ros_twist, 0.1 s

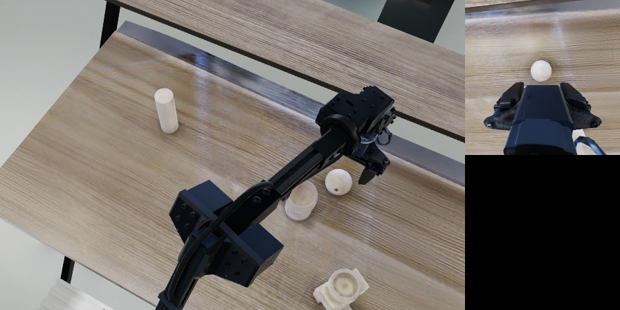R 406 -113 96, -1 2 -100, -8 -100 -1, 55. Camera -2 -134 810, 42 22 -88, 46 -89 0

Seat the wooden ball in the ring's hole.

twist: {linear: {x: -0.003, y: 0.001, z: -0.039}, angular: {x: -0.01, y: -0.03, z: 0.00}}
gripper: {position: 0.056}
